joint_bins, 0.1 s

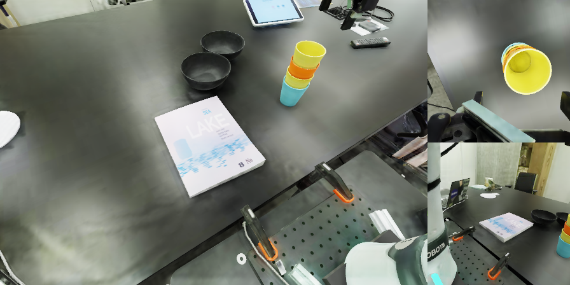R joints -7 -5 -18 -134 -3 129 82, 450 -209 272, 0 -1 -100, 97 -26 0, 88. Camera 139 273 483, 50 -30 -81, -47 -88 3

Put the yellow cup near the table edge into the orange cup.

done
